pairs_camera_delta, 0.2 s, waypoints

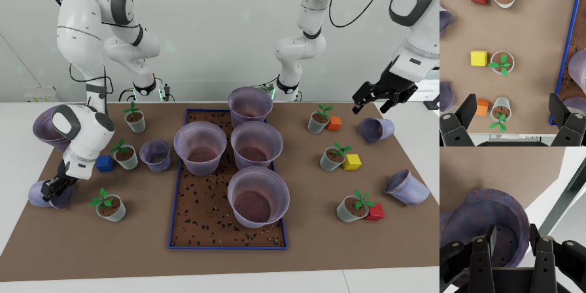R -578 168 744, -65 73 22, -13 18 -97, 44. L 452 -105 656, -6 58 82, -100 3 -9, 88. Camera 802, 2 -58 -81

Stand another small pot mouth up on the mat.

R: position x=-2 y=+6 z=+1 rotation rx=+0.0 ry=-0.1 rz=+0.1 grip=-1
